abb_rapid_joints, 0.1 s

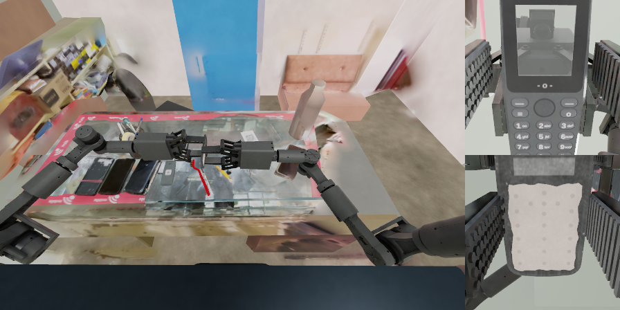R joints -79 102 83 -88 96 67 3, 421 76 150, 0 100 0, 0 0 -100, 43. L joints 61 83 -77 -79 -116 61 -8, 456 93 150, 1 -100 0, 0 0 100, 55. Torso joints 214. Base. Head 0 52. Camera 59 -1 605, 63 0 -78, 0 -100 0
T_ROB_R: MoveAbsJ [-78.5,102.2,83.4,-87.6,95.6,67.1,3.5], vmax, fine, tool0;
T_ROB_R: g_MoveTo 43.0;
T_ROB_L: MoveAbsJ [60.8,82.6,-76.8,-79.3,-116.1,60.6,-8.4], vmax, fine, tool0;
T_ROB_L: g_MoveTo 54.8;
Set_torso [213.8];
Set_base [0.0,0.0,0.0];
Set_head [0.0,51.5];

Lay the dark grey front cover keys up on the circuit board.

T_ROB_R: g_MoveTo 39.7;
T_ROB_L: g_MoveTo 39.7;
